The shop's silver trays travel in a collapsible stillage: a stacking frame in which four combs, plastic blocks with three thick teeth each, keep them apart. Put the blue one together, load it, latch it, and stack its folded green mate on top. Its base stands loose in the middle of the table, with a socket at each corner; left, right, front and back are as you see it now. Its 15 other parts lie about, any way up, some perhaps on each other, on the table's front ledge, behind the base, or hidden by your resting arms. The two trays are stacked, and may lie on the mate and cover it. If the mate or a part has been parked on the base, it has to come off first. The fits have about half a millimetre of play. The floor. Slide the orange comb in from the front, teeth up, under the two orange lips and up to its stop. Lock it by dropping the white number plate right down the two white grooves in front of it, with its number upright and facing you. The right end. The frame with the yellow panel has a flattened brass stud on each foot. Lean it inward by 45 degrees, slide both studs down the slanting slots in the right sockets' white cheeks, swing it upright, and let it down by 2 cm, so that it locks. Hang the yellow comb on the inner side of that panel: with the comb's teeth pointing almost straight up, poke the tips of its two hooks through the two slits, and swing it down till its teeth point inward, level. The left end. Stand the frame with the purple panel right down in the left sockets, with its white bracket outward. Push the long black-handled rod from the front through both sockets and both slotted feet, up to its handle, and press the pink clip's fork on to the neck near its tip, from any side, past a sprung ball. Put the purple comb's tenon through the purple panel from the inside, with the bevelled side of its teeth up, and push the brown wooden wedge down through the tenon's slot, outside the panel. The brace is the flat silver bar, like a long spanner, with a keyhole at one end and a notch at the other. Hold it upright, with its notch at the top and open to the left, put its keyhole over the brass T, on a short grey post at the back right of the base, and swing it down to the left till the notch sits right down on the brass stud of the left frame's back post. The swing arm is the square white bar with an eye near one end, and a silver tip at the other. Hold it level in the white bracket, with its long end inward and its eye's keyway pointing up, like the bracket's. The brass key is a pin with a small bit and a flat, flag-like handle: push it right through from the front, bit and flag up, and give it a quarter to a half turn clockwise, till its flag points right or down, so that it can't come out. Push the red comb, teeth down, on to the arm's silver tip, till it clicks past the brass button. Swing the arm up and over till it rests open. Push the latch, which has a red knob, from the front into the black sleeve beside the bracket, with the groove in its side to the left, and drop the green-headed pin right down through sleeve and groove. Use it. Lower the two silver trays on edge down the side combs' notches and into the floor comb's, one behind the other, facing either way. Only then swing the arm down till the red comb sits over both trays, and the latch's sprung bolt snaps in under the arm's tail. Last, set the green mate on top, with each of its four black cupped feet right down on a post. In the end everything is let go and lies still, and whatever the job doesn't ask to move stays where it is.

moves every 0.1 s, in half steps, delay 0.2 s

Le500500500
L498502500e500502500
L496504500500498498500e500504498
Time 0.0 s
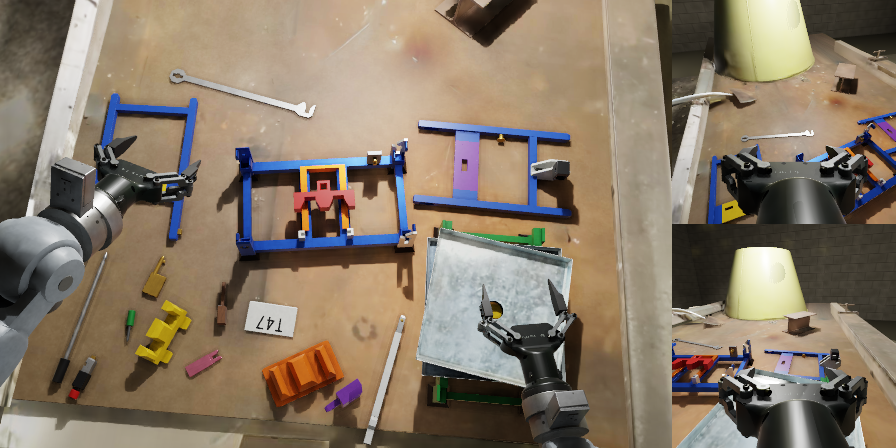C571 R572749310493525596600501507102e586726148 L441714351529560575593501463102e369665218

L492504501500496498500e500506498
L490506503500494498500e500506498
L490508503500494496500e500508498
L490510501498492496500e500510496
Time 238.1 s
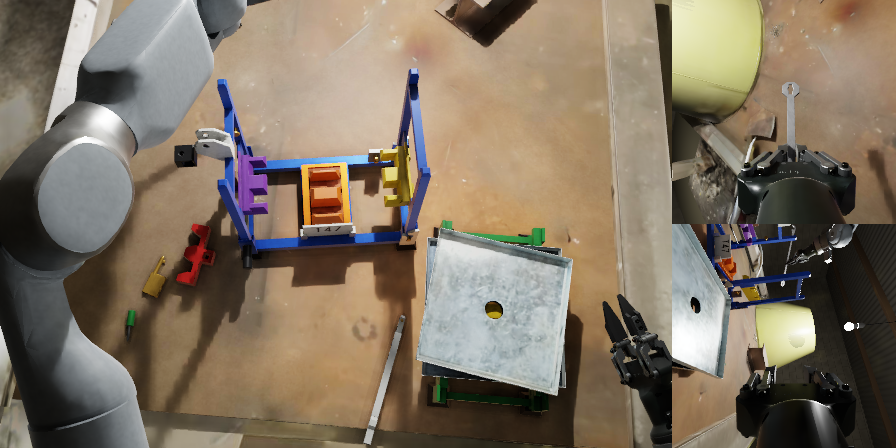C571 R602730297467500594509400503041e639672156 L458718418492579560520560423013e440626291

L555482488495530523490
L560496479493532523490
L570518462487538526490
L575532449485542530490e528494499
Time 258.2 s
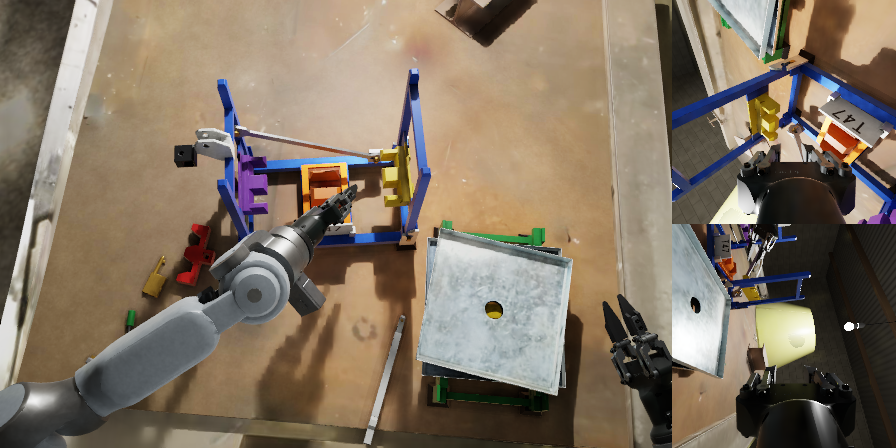C571 R602730297467500594509400503041e639672156 L508754347546560566430570485032e398716248

L529506402469530530500
L520512393473530527500
L511522384473530527500
L507524382475528525500e513464547
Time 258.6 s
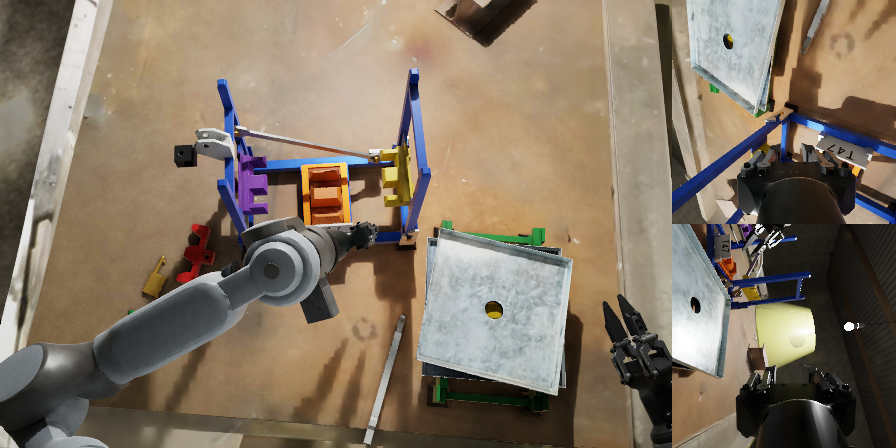C571 R602730297467500594509400503041e639672156 L515755327542583538413549489032e405712261

L503526383476526523500e507456547
L491530384479524525500
L494532382479524525500
L498532379476524523500e524452554
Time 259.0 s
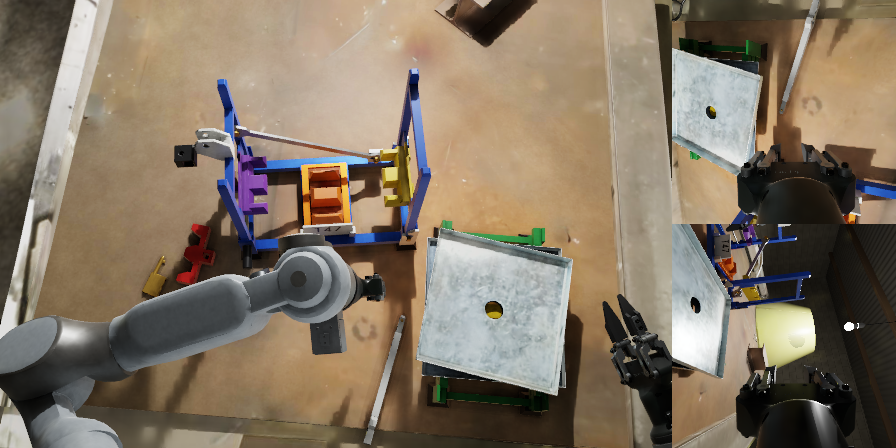C571 R602730297467500594509400503041e639672156 L515761303530594514405531499032e408706270

L495534384476524523500e531438563
L491538386479526525500
L493542390477526525500
L496544396477524525500e577470554
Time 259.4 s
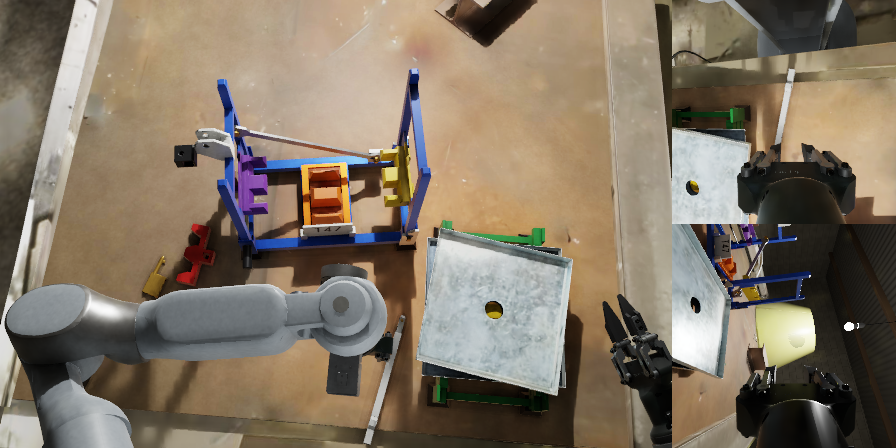C571 R602730297467500594509400503041e639672156 L514767277514599492402515512032e415699279

L497540420482518522500e574476544
L499538438486516518500
L499528458489510513500
L499520470491506509500e539474522
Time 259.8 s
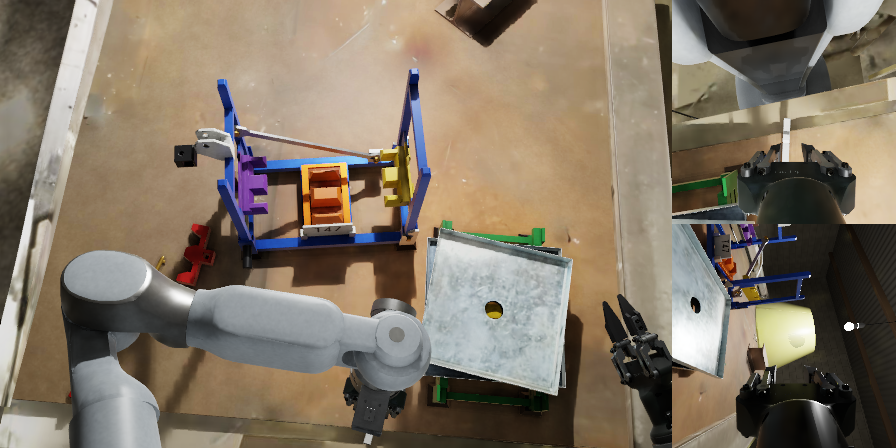C571 R602730297467500594509400503041e639672156 L514776257496597476404503527032e429694289

L499510488496502504500e522468520
L497504506
hold
hold
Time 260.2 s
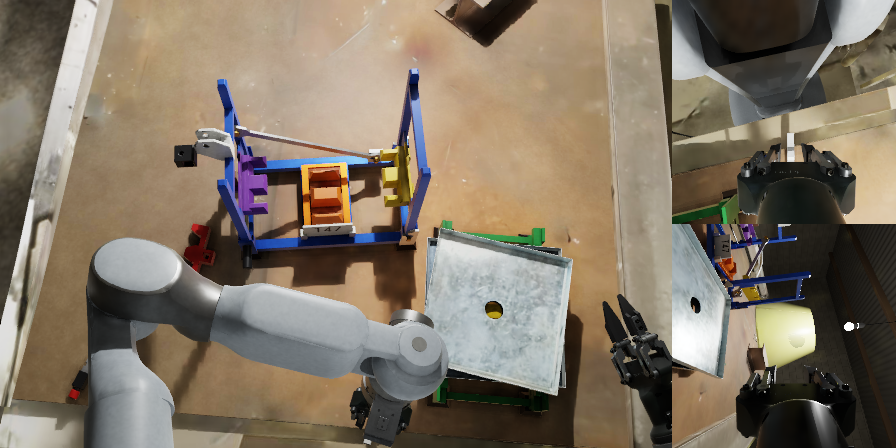C571 R602730297467500594509400503041e639672156 L514779252490595472405500531032e436692292

hold
L500510496
L501520492
L498526486e514476513
L497528488e516464518
L494526497
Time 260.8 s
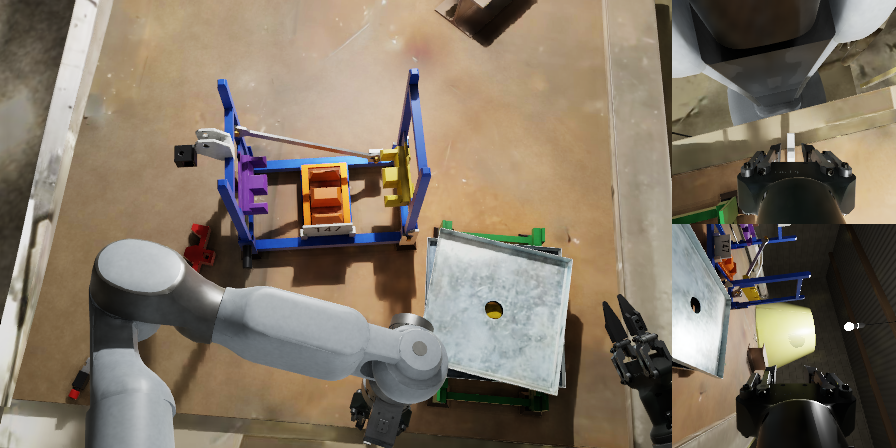C571 R602730297467500594509400503041e639672156 L514781251490596473405499531032e436693292

L495522494
L497518492e514474513
L499510494e518460516
L496508502
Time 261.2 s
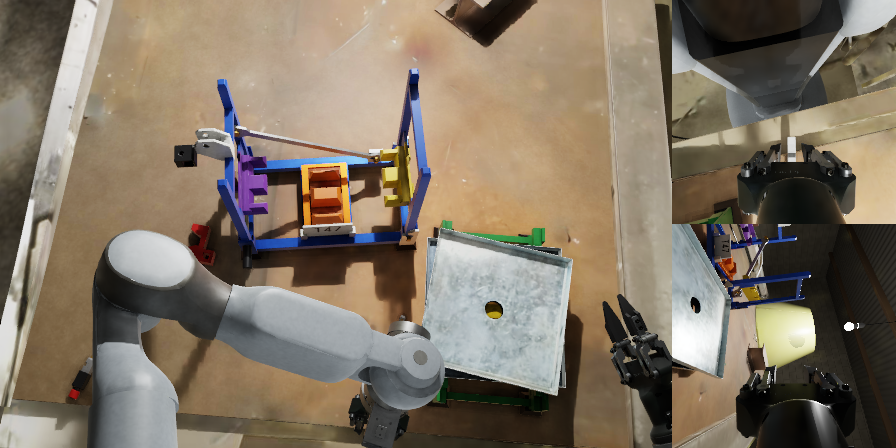C571 R602730297467500594509400503041e639672156 L514786249490596472405499531032e439689294

L498512498
L497514494
L497514492e511486505
L498510496e511480509
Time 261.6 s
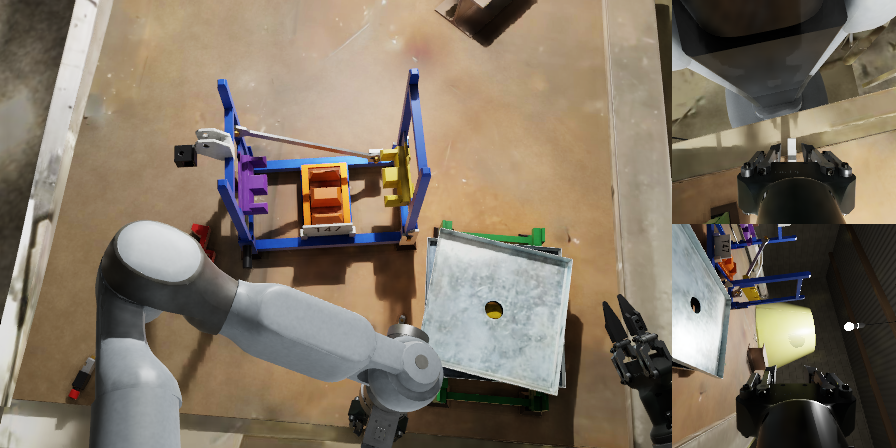C571 R602730297467500594509400503041e639672156 L514788249490596472405499531032e442685296

L498504502
hold
hold
hold
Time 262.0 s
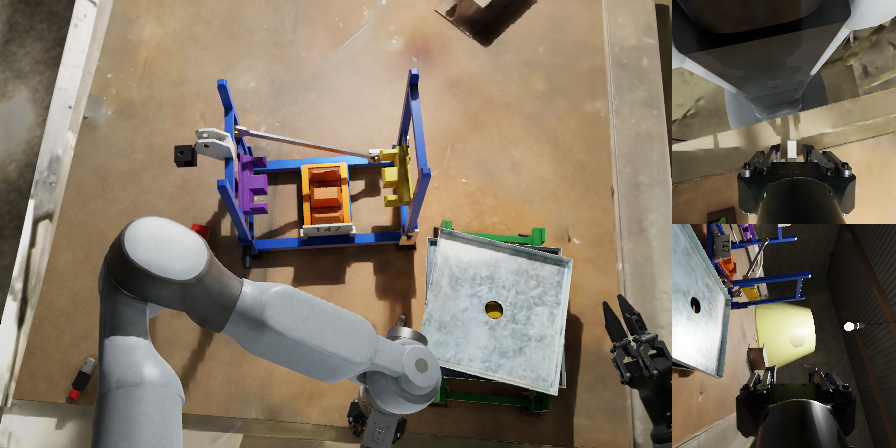C571 R602730297467500594509400503041e639672156 L514790248490596472405499531032e443683296

L500500498500500500468
L500500498500500500468
L500500498500500498479
L500500500500500498489
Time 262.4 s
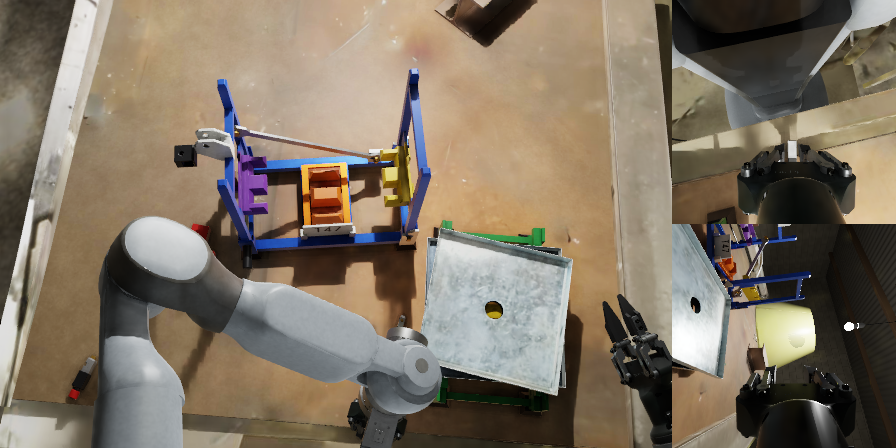C571 R602730297467500594509400503041e639672156 L514790248490596472405499531016e443683296

L498498500500500500489
L498498500500500500489
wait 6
R488496501502492502488 L500484500
R478492505504484502488 L500468500
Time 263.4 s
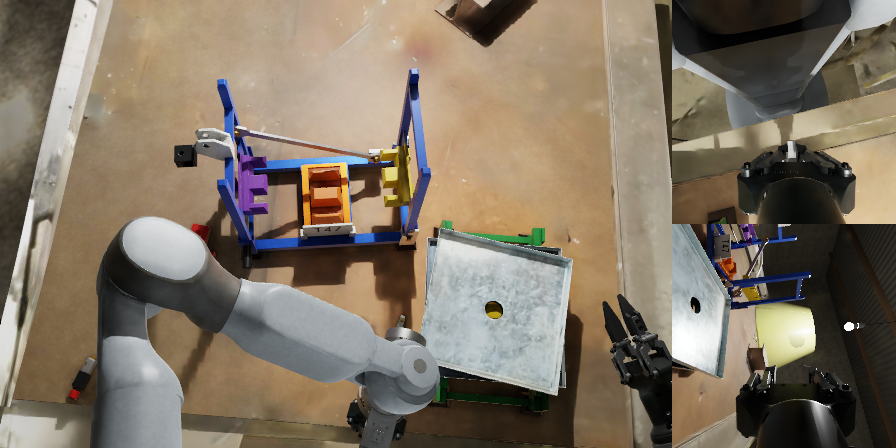C571 R602730297467500594509400503041e639672156 L514790248491596472405500531012e442682296

R469488508506476499491 L509446505502498498490
R462486506508470499500 L515432508504494496490e495446509
R457486507510466499500 L535420520509488487490e485438508
R455490507510464497500 L546418529512482481490
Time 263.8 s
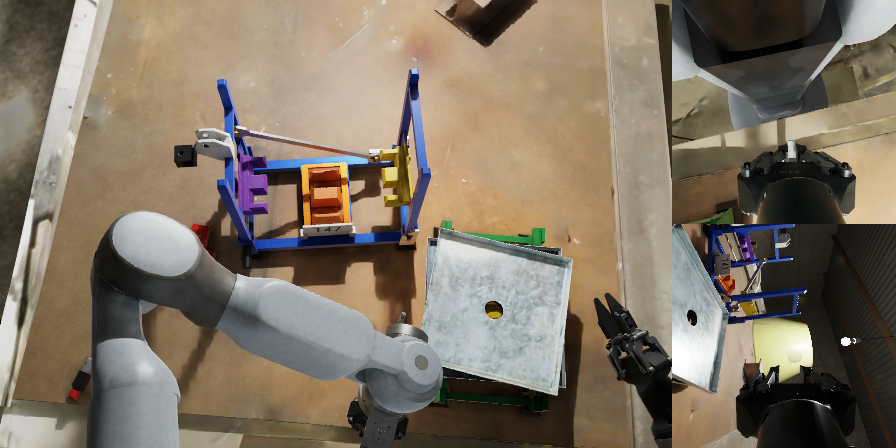C571 R596728298455496589510401501029e642672162 L514782249492596473404500529012e441678297

R447492508507458495500 L556406532509488473490
R438492507506452495500 L562396535508494467490
R430490504503450494500 L565390539510504463490
R426492501503448490500 L562392535510514461490e448458484
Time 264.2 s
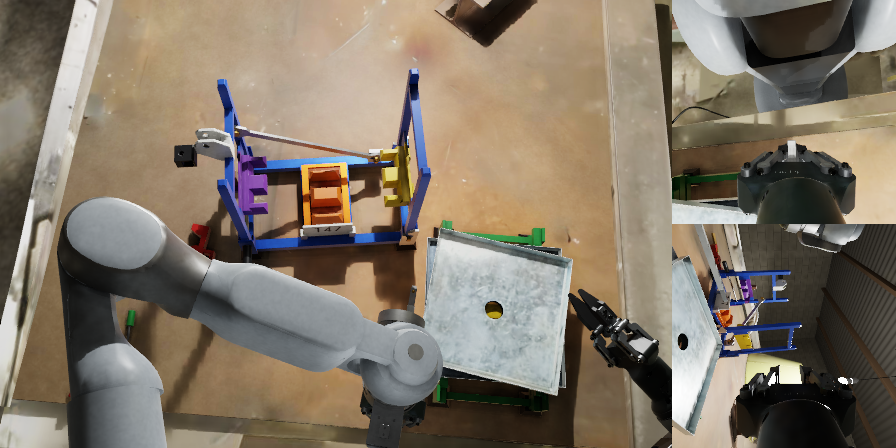C571 R585725299431491572510401497029e649668179 L524764255510597479403514520012e435668297

R435498495500452486500 L554408532510522465490
R447506490496458480500 L544424529511524471490
R467504492494470479500 L535442520510522479490
R477498497495480478500e493460523 L528452517508520483490
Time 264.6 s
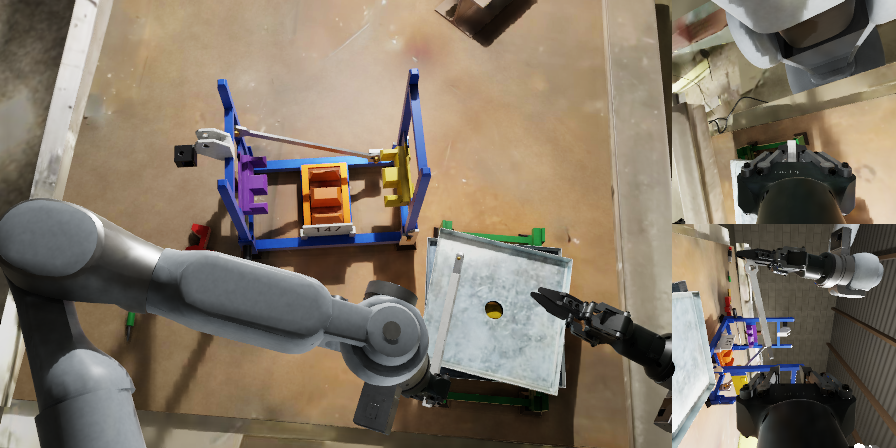C571 R571723298410497543503400498029e653655207 L536744262533593483413537532012e425660294

R481496496495484478500e492454521 L518470512505514489490
R479494492494482479500 L510484513503506494490
R477486495495478472500 L505494506
R473482495496474468500e468406554 L502498504
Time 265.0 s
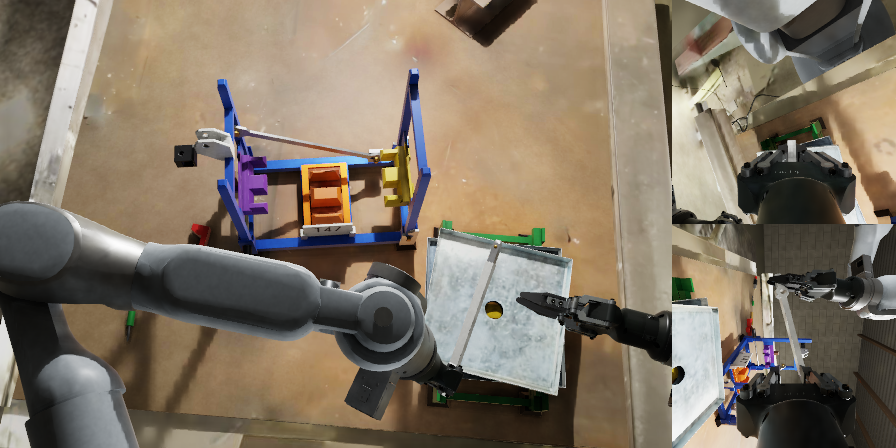C571 R566724296405513528487401502029e651646214 L541735265540590483422544544012e422658293

R468470502498468466500e447382583
R470474501498464462500
R477482507500472468500
R483490512501478474500e429418567
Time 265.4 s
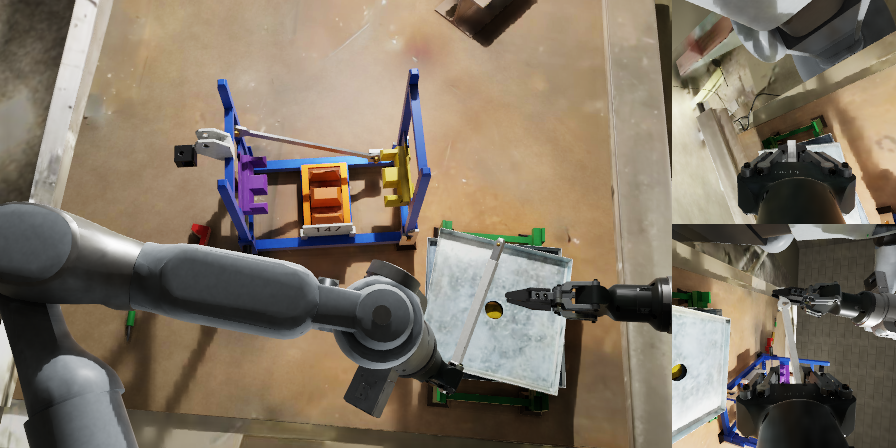C571 R560720296407536508464407501029e644630224 L542735266541590483422544545012e422658293

R489496509500484482500e430426560
R495500507500490484500
R500502502501496492500
Re485488510
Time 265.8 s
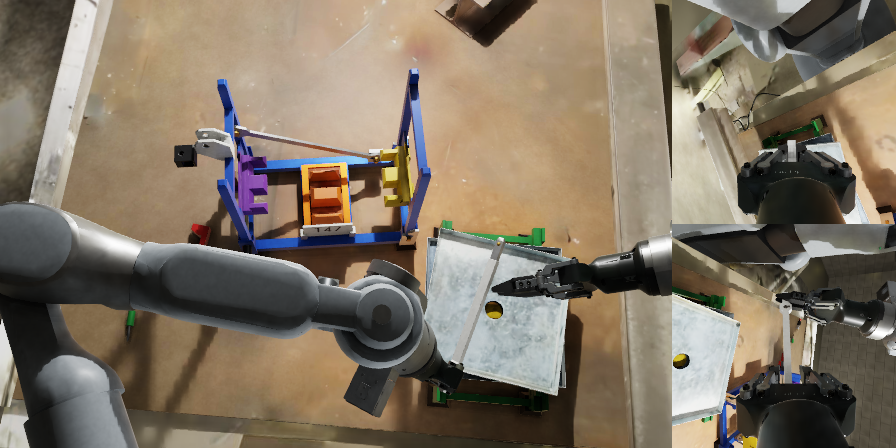C571 R557718297414551495450414494029e632615236 L542735266541590483422544545012e422658293

Re489492507
hold
hold
hold
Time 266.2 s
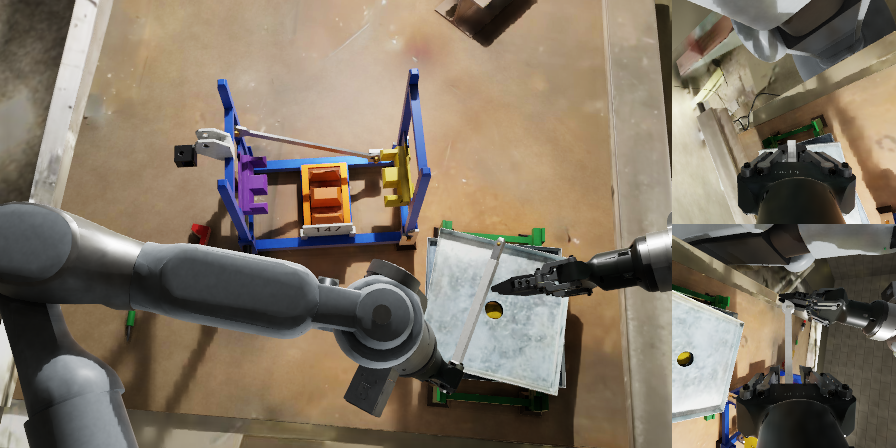C571 R557718298415553494448415493029e629613238 L542735266541590483422544545012e422658293

R496502498500502502500
R492506499
R487514495e467482530
R479516496e452474542
R479520492
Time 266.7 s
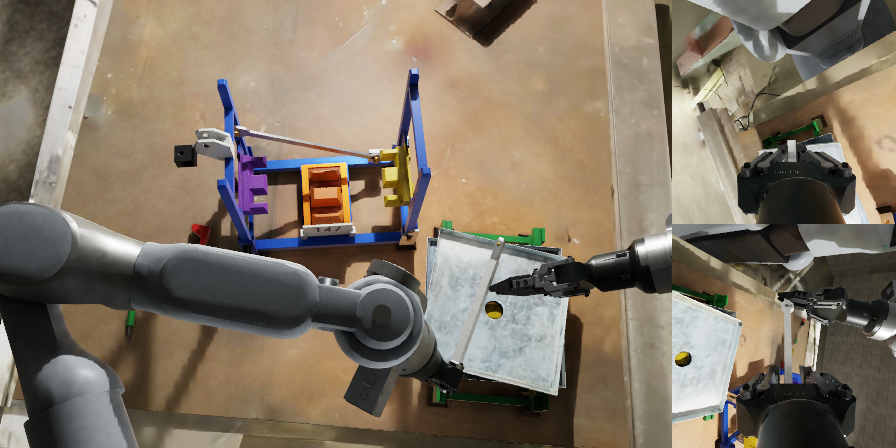C571 R556718298414551496449414493029e629612239 L542735266541590483422544545012e422658293

R477518493
R477516495e467490530
R479512496e461486533
R487514493
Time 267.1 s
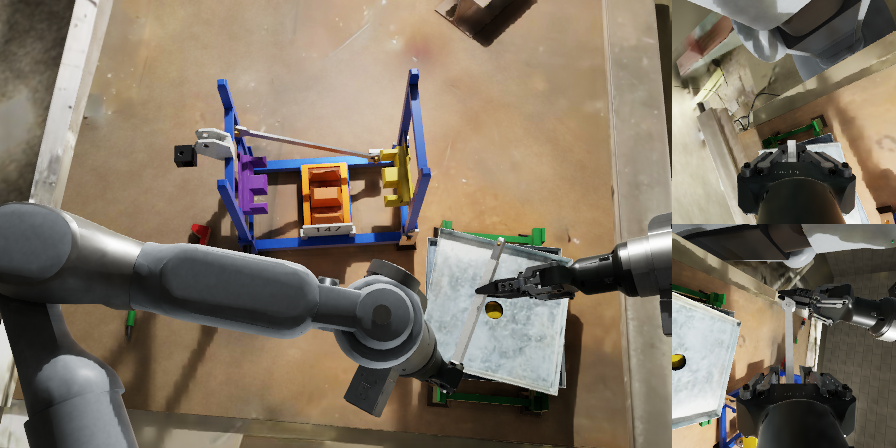C571 R551721298414552496449414493029e623610245 L542735266541590483422544545012e422658293

R493510495
R494508497
R490508499e470492522
R486510498e465492526
